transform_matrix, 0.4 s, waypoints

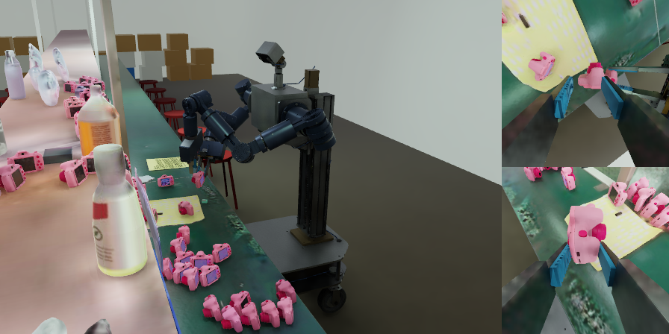R 483 83 132, 41 57 -71, 81 -59 0, 32. L 533 138 185, -7 -26 -96, -57 -78 25, 37. Base. Head 10 45. Camera 945 1906 847, -34 -88 -34, -93 36 0
right matrix: 0.420 0.810 0.410 0.483 0.578 -0.587 0.567 0.083 0.699 -0.001 -0.715 0.132; gripper: 0.032
left matrix: 0.821 -0.566 -0.072 0.533 -0.563 -0.785 -0.259 0.138 0.090 0.254 -0.963 0.185; gripper: 0.037
base: 0.000 0.000 0.000
head: 0.175 0.783

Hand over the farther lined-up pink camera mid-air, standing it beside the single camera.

right matrix: 0.430 0.780 0.454 0.485 0.501 -0.624 0.599 0.017 0.751 -0.030 -0.660 0.130; gripper: 0.000
left matrix: 0.823 -0.563 -0.078 0.541 -0.562 -0.785 -0.262 0.204 0.086 0.260 -0.962 0.198
base: 0.000 0.000 0.003
head: 0.173 0.782
